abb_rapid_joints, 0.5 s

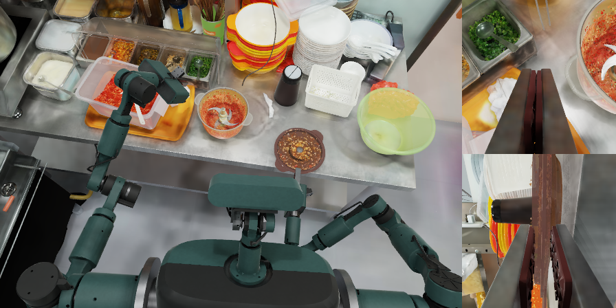R joints -12 86 132 81 -35 -121 45, 434 -184 18, 99 -10 -1, -1 0 -100, 8. L joints -21 95 -67 -61 -31 86 17, 661 219 179, 53 -41 -74, -71 -70 -12, 0. Camera -4 42 1100, 41 1 -91, 6 -100 2
T_ROB_R: MoveAbsJ [-12.0,85.6,132.4,81.5,-34.5,-120.9,45.3], vmax, fine, tool0;
T_ROB_R: g_MoveTo 8.1;
T_ROB_L: MoveAbsJ [-20.9,95.0,-67.0,-60.9,-31.3,85.8,17.3], vmax, fine, tool0;
T_ROB_L: g_MoveTo 0.0;

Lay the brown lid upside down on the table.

T_ROB_R: MoveAbsJ [-12.6,85.7,132.3,80.4,-34.7,-120.4,45.9], vmax, fine, tool0;
T_ROB_R: g_MoveTo 0.0;
